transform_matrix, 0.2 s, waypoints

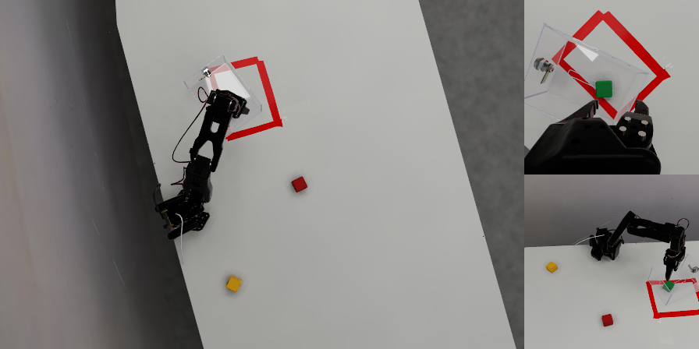R 181 182 119, 14 15 -98, 61 -79 -3, 42. Camera 137 -77 1324, 3 7 -100, 92 -40 0
matrix: 0.778 0.613 0.140 0.181 0.595 -0.789 0.151 0.182 0.203 -0.035 -0.979 0.119; gripper: 0.042

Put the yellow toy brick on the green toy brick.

matrix: 0.811 0.567 0.145 0.197 0.553 -0.824 0.127 0.150 0.192 -0.023 -0.981 0.122; gripper: 0.043
